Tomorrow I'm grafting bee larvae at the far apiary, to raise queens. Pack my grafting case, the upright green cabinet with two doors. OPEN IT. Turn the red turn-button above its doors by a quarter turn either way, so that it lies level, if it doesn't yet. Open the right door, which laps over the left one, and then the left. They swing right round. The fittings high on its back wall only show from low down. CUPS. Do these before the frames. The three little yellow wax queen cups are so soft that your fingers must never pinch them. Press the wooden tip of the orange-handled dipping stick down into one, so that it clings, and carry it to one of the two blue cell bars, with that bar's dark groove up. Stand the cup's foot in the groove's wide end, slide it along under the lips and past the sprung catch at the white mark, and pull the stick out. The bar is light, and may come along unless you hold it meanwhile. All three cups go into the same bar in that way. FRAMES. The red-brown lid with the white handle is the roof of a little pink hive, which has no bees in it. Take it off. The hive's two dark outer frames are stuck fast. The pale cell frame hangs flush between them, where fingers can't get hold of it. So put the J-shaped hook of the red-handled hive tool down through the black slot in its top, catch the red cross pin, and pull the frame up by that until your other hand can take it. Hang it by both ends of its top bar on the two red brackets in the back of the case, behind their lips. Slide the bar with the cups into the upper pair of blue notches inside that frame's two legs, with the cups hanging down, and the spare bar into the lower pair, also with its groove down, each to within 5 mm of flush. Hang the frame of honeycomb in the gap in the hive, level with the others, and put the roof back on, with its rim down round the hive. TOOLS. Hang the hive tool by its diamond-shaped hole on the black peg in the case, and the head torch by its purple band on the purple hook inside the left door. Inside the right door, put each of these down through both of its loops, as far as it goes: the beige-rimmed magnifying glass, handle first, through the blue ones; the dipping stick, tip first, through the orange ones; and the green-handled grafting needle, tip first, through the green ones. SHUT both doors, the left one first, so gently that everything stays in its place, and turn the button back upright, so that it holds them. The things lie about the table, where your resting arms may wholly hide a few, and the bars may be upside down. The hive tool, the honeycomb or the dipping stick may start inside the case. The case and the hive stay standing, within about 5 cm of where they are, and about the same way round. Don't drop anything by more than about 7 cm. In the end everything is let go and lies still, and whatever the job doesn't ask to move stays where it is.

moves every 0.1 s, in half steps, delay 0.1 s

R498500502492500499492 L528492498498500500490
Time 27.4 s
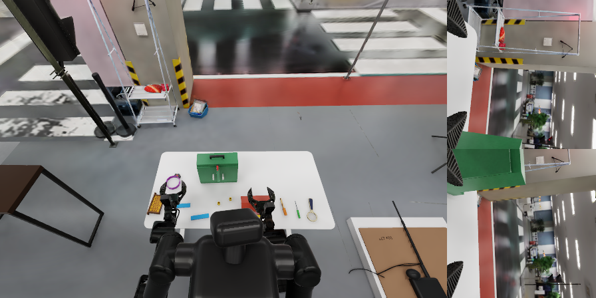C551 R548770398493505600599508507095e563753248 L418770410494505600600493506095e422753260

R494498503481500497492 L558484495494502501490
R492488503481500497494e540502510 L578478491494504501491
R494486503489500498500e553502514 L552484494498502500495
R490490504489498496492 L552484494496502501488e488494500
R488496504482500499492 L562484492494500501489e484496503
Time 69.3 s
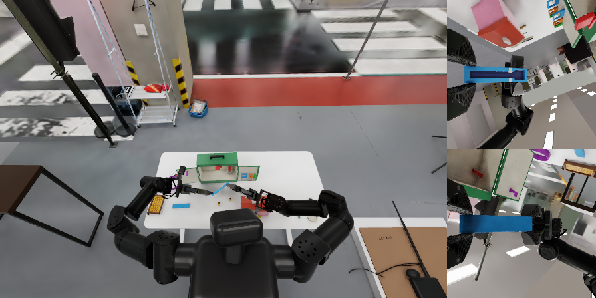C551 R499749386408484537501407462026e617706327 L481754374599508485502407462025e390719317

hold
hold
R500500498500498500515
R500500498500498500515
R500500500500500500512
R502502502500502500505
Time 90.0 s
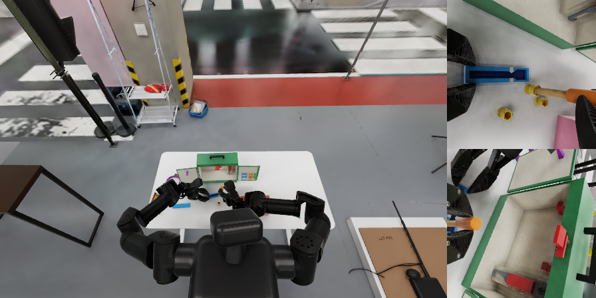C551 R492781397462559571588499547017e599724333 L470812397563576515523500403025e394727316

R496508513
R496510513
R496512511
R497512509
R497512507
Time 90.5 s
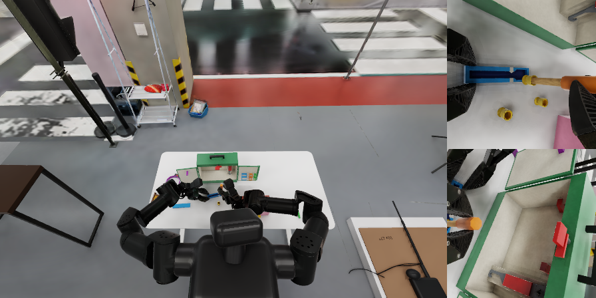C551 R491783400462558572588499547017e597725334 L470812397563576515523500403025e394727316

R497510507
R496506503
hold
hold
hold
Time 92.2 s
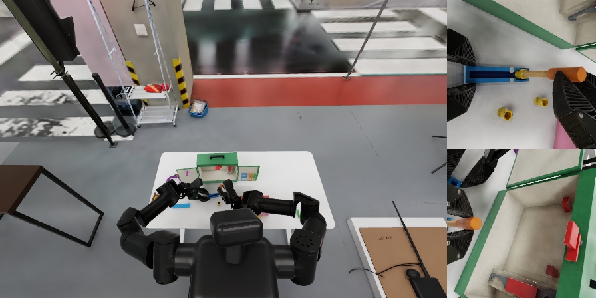C551 R490788402461558572588500547017e595727333 L470812397563576515523500403025e394727316

hold
hold
hold
hold
R491502497
R481500495
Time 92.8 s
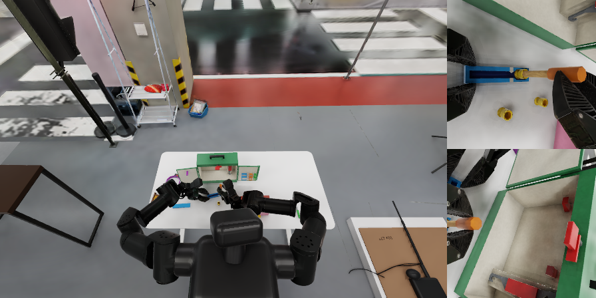C551 R489788402462558572588500547017e594727334 L470812397563576515523500403025e394727316

R472500492
R472502492
R470500493
R468502491
R462502488
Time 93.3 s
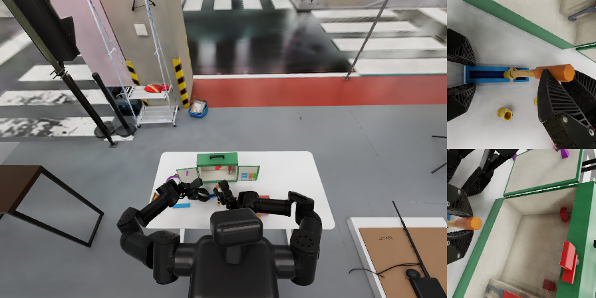C551 R483788401461557572588500547017e589728335 L470812397563576515523500403025e394727316

R460502490
R456500489
R460500490
R468492491
R479486493e484508499
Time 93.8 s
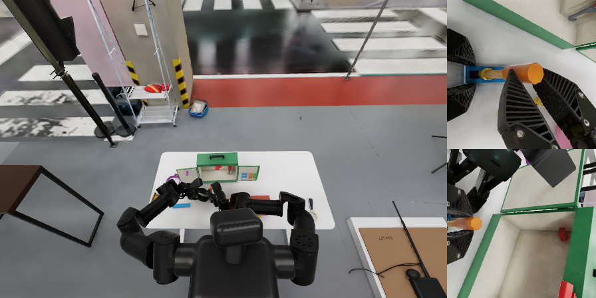C551 R473788398461558572588500547017e581731337 L470812397563576515523500403025e394727316

R494466501e498500500
R501448504
R524454484
R542472471
R540490469
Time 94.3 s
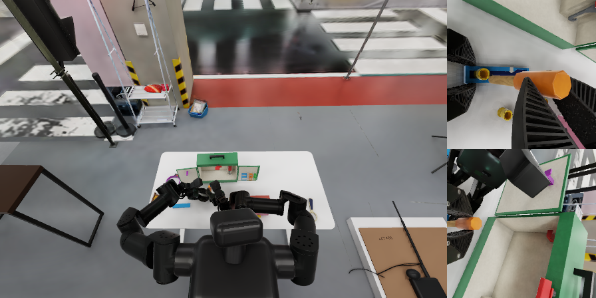C551 R474780396462558572588500547017e583730337 L470812397563577515523500403025e394727316

R530498471
R526500473498500500490
R524504476
R517502481
R516502485
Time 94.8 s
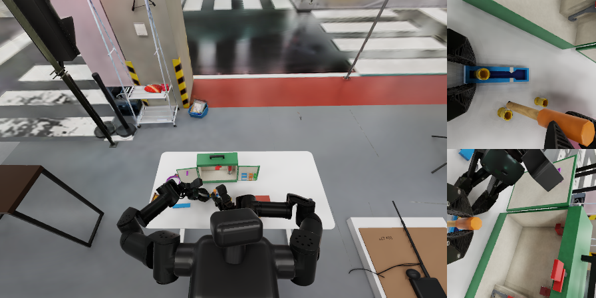C551 R481780389461558571588500548017e591730333 L470812397563577515523500403025e394727316

R512502488
R513502490
R513502490
R513502490
R511500492
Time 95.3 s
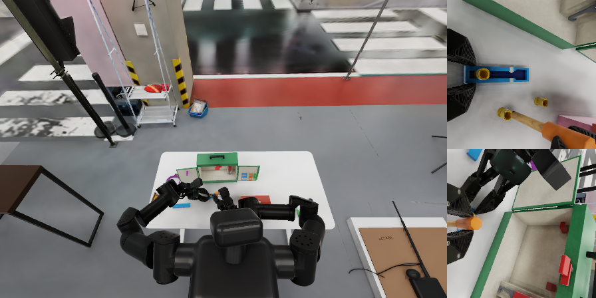C551 R484781386461559571588500548017e594730331 L470812397563577515523500403025e394727316

R507500495
hold
hold
hold
R502504500
R502510498
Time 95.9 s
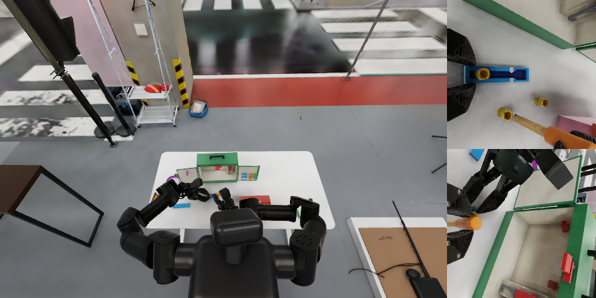C551 R485781385461558571588500548017e595730330 L470812397563577515523500403025e394727316

R502514498
R502514500
R502514500502500500490
R502514498
R502516498
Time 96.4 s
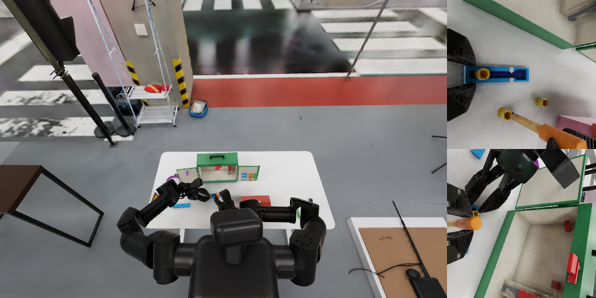C551 R486784385461558572588500547017e595731329 L470812397563577515523500403025e394727316

R500516500
R500514500
R500514498
R498512500
R498512500
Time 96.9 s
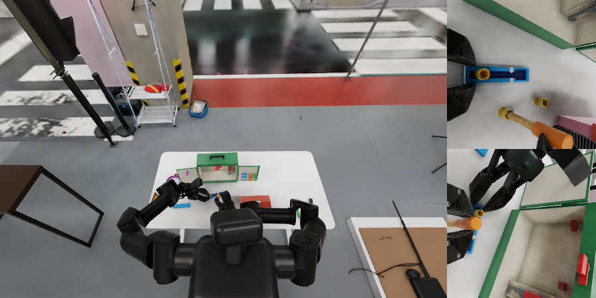C551 R486787385462558572588499547017e595732328 L470812397563577515523500403025e394727316

R498512498
R496514499
R498514498
R500500500
R500500500500500500490
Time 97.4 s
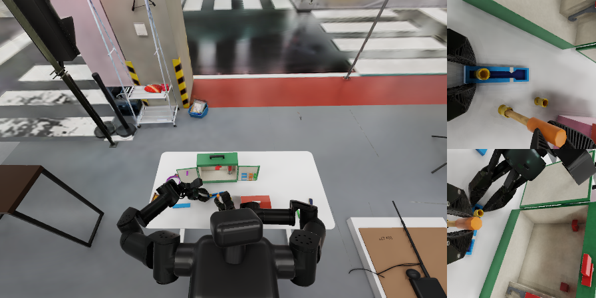C551 R486789385461557573588500547017e594733328 L470812397563577515523500403025e394727316

hold
hold
hold
hold
R506468511
R510436525
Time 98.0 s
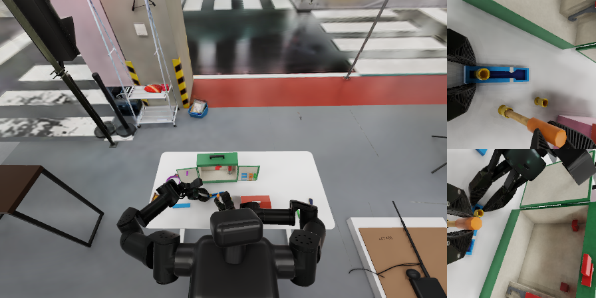C551 R486788385461558572588500547017e595733328 L470812397563577515523500403025e394727316

R516440550
R517472556
R522496549
R519496542
R513494530
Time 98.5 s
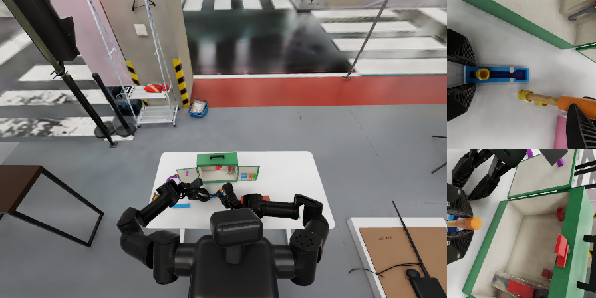C551 R489781395461557572588500548017e597727331 L470812397563577515523500403025e394727316

R505502521
R501508518
R498508514
R496508511
R495510509
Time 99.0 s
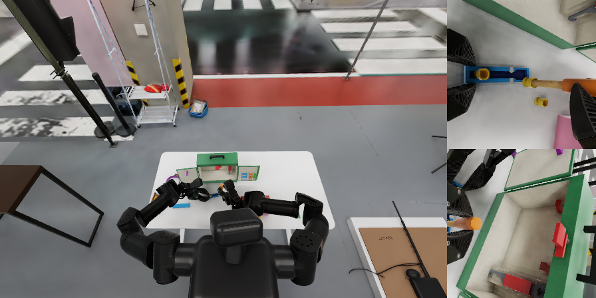C551 R491783399462557573588500547017e597727332 L470812397563577515523500403025e394727316

R498510511
R498510511
R497504507
hold
hold
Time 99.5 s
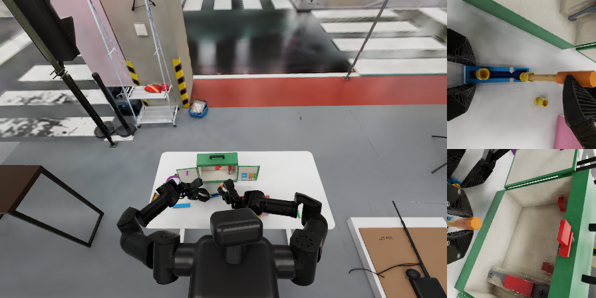C551 R491785401462557573588500547017e596727332 L470812397563577515523500403025e394727316

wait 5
R496502503
R495504505
R497508505
R500512502
R500514500
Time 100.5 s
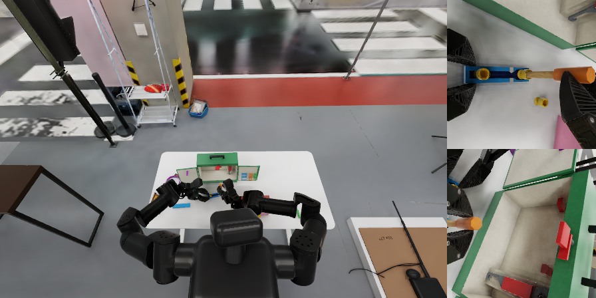C551 R490786402461557573588500547017e595728332 L470812397563577515523500403025e394727316

R500514498
R500512498
R502514498
R502510498
R500500500
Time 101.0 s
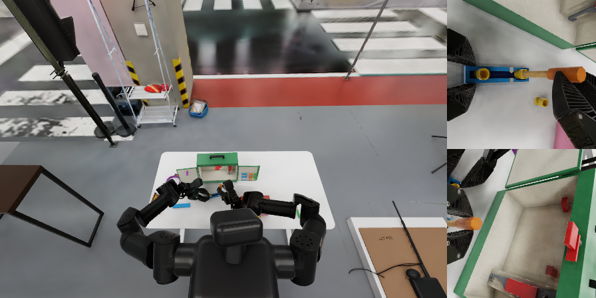C551 R489788402461556573588500547017e595729332 L470812397563577515523500403025e394727316

hold
hold
hold
hold
R489500498
R481500495
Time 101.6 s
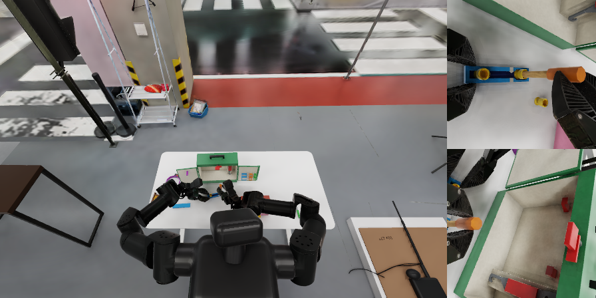C551 R489788402461557573588500547017e594729332 L470812397563577515523500403025e394727316

R473500494
R475502494
R472502492
R468502491
R464502490
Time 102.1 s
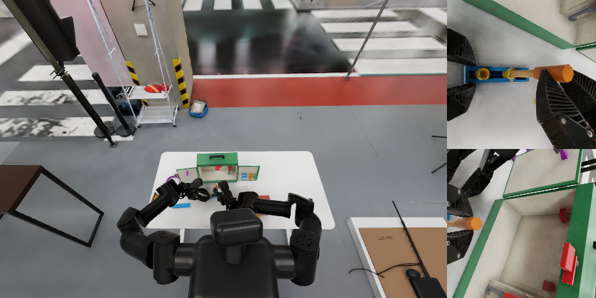C551 R482788401461557573588500547017e589730334 L470812397563577515523500403025e394727316

R460502488
R468496491
R479488493e484508499
R494468499e500500500
R502450502
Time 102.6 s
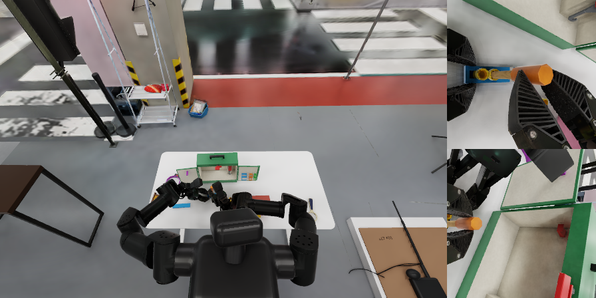C551 R475786399462557572588499547017e584732335 L470812397563577515523500403025e394727316

R533456501
R562470496
R556486493
R551494490
R559500486
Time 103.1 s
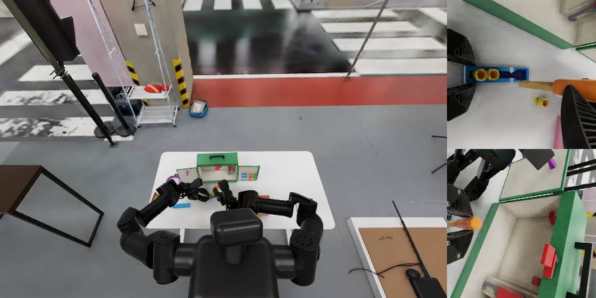C551 R485779397461557572588500547017e593729333 L470812397563577515523500403025e394727316

R567508487
R539504488
R531504491
R531502491
R535506492e528500475
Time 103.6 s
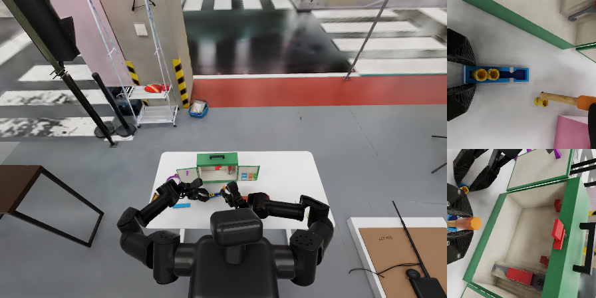C551 R496779395461557573588500547017e603726328 L470812397563577515523500403025e394727316

R525504492e521502478
R521502495
R518500497
R516498497
R516500497
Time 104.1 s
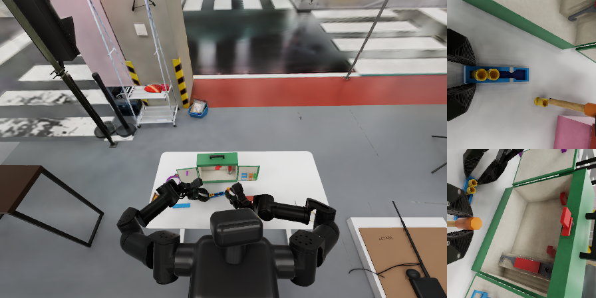C551 R502781393461557572588500547017e608725324 L470812397563577515523500403025e394727316

R516500497
R514500498
R508500499
hold
hold
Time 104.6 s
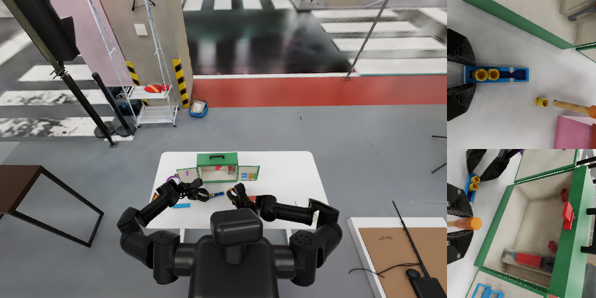C551 R505780393461557573588500547017e610724322 L470812397563577515523500403025e394727316

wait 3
R500506498
R502512498
R502514498
R502512498
R502514498
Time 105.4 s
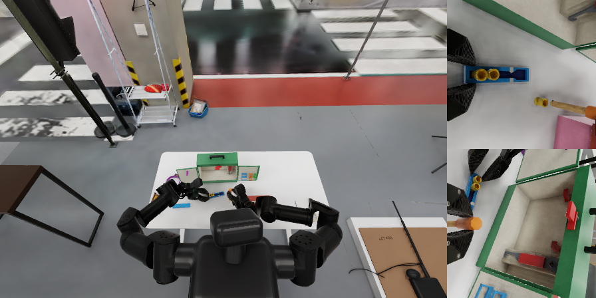C551 R505782392461557573588500547017e610725321 L470812397563577515523500403025e394727316

R500512498
R500512498
R498512500
R498512498
R498512500
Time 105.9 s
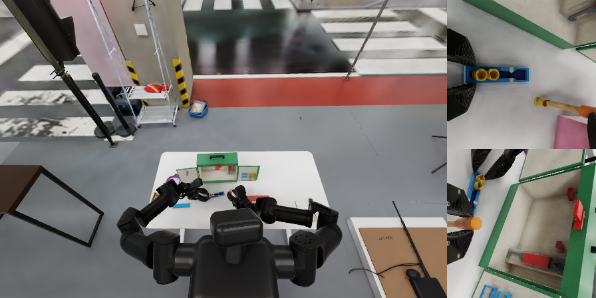C551 R505785392461557573588500547017e610726321 L470812397563577515523500403025e394727316

R498514500
R498512498
R498512498
R498512500
R498512500
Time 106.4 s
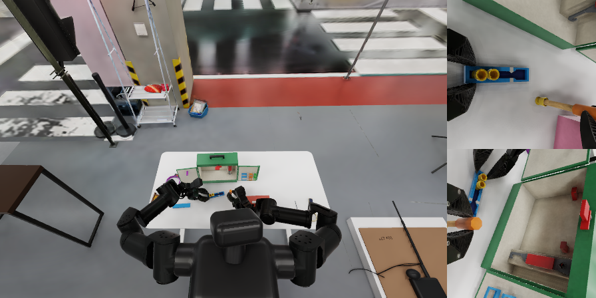C551 R505788392461557573588500547017e610727320 L470812397563577515523500403025e394727316

R498514498
R498514498
R500514498
R500500500500500500490
R500500500
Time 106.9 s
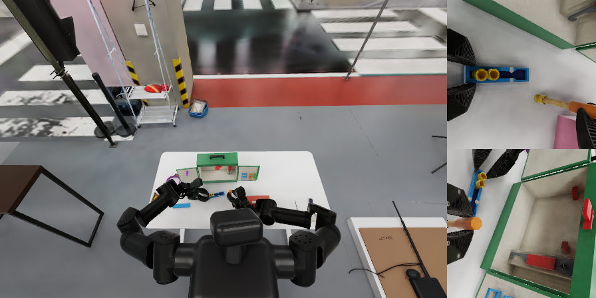C551 R505789393461556573588500547017e609728320 L470812397563577515523500403025e394727316

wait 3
R487468506
R475434510
R451440522
R446472527
R453498522
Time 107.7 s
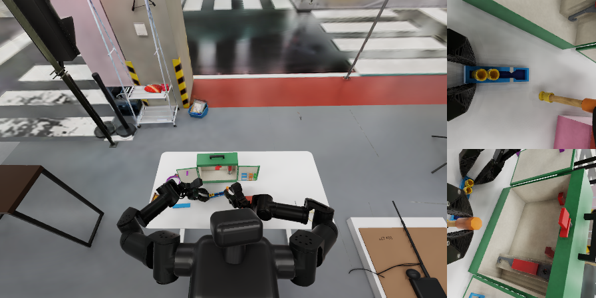C551 R499781395461556573588500547017e606727325 L470812397563577515523500403025e394727316

R465496522500500500490
R476496516
R486502514
R492510513
R494510513
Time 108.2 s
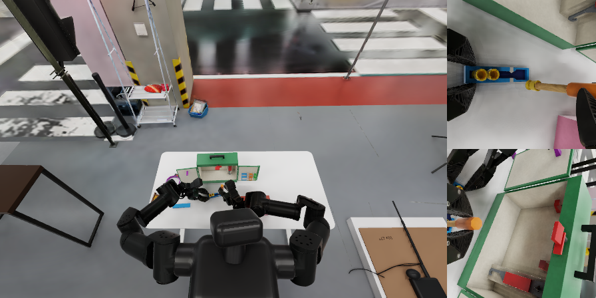C551 R492782399461557573588500547017e599729329 L470812397563577515523500403025e394727316

R493512509
R493510509
R493512507
R493510509
R494506503
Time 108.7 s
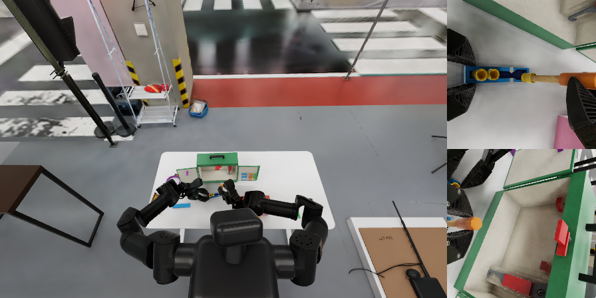C551 R491784401461556573588500547017e597730330 L470812397563577515523500403025e394727316

Re495510495
hold
R496498501
R496496503
R496496501
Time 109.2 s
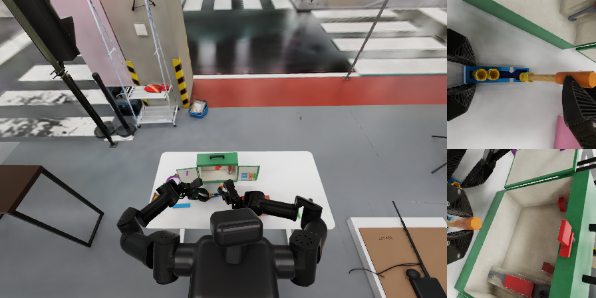C551 R491785401461557573588500547017e596731329 L470812397563577515523500403025e394727316

hold
hold
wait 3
R498502502
R497504507
R499510506
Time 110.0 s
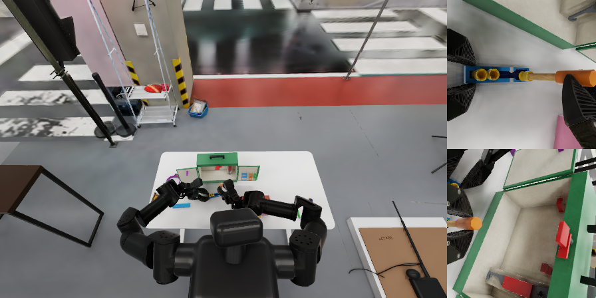C551 R490785402461556573588500547017e596731329 L470812397563577515523500403025e394727316

R501512504
R500514498
R499514496
R499516496
R500500500
